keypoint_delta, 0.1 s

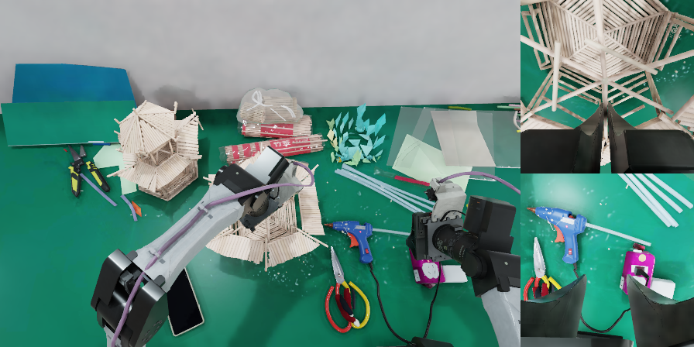R 370 738 198, -10 81 57, 99 1 16, 50. L -13 779 255, 18 97 16, 58 2 -81, 5. Camera 889, 1 90 44, 100 -1 0

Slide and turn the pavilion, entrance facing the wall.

R500500500496500499504500501 L500490484498499516500499506
